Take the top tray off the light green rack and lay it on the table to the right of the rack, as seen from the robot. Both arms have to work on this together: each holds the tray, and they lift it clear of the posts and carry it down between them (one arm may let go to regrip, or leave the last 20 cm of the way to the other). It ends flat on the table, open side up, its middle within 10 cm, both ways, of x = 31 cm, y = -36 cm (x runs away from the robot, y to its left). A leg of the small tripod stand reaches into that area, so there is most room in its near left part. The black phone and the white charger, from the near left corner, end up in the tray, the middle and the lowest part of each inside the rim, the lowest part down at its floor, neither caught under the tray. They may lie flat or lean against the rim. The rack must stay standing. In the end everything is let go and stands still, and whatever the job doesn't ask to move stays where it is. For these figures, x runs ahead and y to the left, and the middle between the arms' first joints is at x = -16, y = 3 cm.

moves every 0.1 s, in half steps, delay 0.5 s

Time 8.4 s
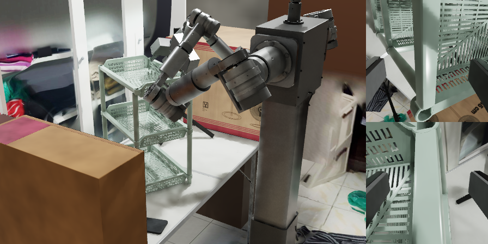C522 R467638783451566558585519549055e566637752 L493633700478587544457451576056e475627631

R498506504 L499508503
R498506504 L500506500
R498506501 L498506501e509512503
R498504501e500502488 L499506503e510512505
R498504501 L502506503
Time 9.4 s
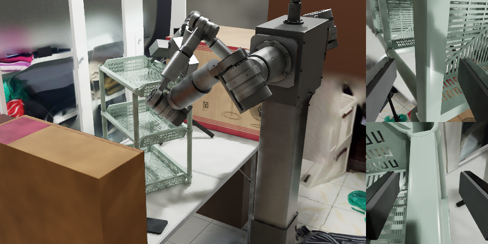C522 R465640786451565558585520549042e567637752 L493636702479587544456451575043e477631630

R499504503 L498504501
R499504503 L498504501
hold
R498502501500500500495 L500502500500500500495
R499502498500500500495 L500502500500500500495e508508505
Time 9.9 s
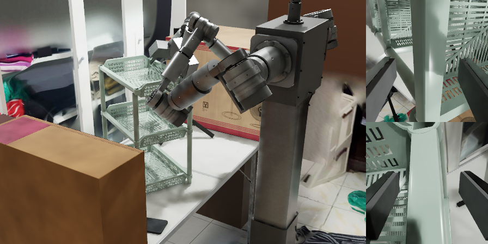C522 R465641786451565558585520549042e567638751 L493637702479587545456451575043e477631630

R500502500499500498492 L500502500500500500492e508506505
R500500500499500498492 L501502502500500500492
R500498500500500500492 L500500500500500500492
R499500498500500500492 L500500500500500500492
R499500498500500500492 L500500500500500500492
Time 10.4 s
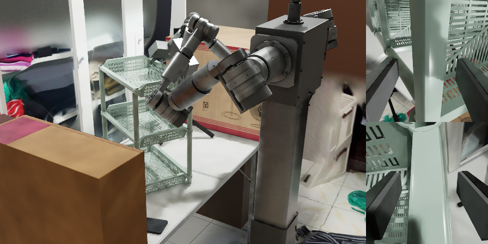C522 R464641786451565558585520549038e567638751 L492638703479587544456451575038e477632630

R499500498500500500492 L500500500500500500492
R500500500500500500492 L500500500500500500492
R500500500500500500495 L500500500500500500492
R500500500500500500495 L500500500500500500494
R500500500502498499506 L500500500500500500494
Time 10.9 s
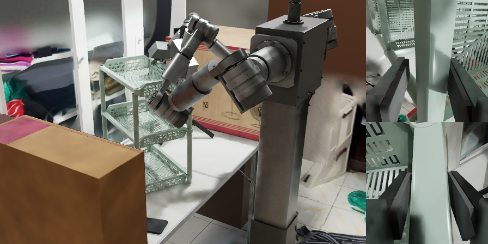C522 R464642787452566558585519549023e567638751 L492638702478587544456451575021e478633630

L500500500500500500495
R500488500 L500488500500500500495
R500476500 L500476500500500500506
R499446498 L501446502
R499420498 L501422502
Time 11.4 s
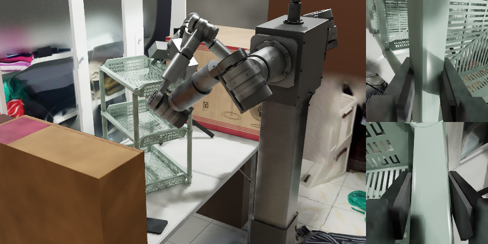C522 R464642786451566558585520549023e567637751 L492637703478587545456450575014e478632630

R497444499 L499444503e489448516
R497482495 L501480502e488476500
hold
hold
hold
